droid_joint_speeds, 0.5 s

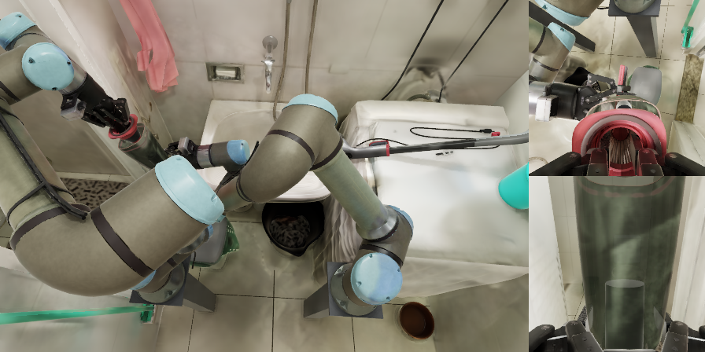R joints -26 -136 -106 44 115 173, 347 360 1031, 0 96 -29, 100 0 -1, 65. L joints -44 -73 -105 -105 78 41, 349 393 1212, 0 -30 -95, -13 95 -29, 23. Camera -136 -25 1857, 48 2 -88, 6 -100 1

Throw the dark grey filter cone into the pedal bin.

[0.00, 0.00, 0.00, 0.00, 0.00, 0.00, 0.71, 0.05, -0.06, 0.29, -0.23, 0.01, 0.05, 0.52]
